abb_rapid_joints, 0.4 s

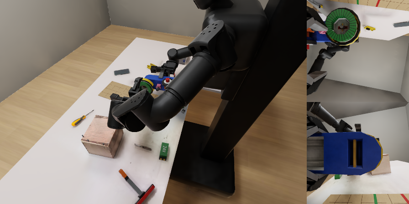R joints 0 -32 23 -89 -96 67 28, 253 -27 187, 3 100 0, -12 1 -99, 80. L joints -57 56 -93 -84 126 49 -48, 332 93 256, -4 -100 3, 13 2 99, 92. Camera 57 743 851, 21 -65 -73, -95 -31 0
T_ROB_R: MoveAbsJ [0.0,-32.2,22.5,-88.8,-96.1,67.2,27.7], vmax, fine, tool0;
T_ROB_R: g_MoveTo 80.3;
T_ROB_L: MoveAbsJ [-57.1,56.2,-92.9,-84.2,125.6,49.1,-47.6], vmax, fine, tool0;
T_ROB_L: g_MoveTo 91.9;

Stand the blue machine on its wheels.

T_ROB_R: MoveAbsJ [-2.4,-32.1,21.1,-92.5,-111.2,67.2,-4.4], vmax, fine, tool0;
T_ROB_R: g_MoveTo 39.7;
T_ROB_L: MoveAbsJ [-57.7,56.1,-93.0,-82.7,125.1,49.7,-47.6], vmax, fine, tool0;
T_ROB_L: g_MoveTo 91.1;
